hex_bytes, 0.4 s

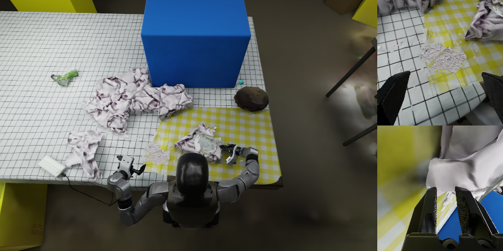R 209 1165 475, -71 55 44, -61 -79 0, 19. L -247 1002 331, 36 58 73, 91 -5 -41, 82. Camera 1190, 1 88 47, 100 -1 0

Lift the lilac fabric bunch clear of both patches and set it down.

81B82B82B7EF7FD7F3FFF800800800800800800000
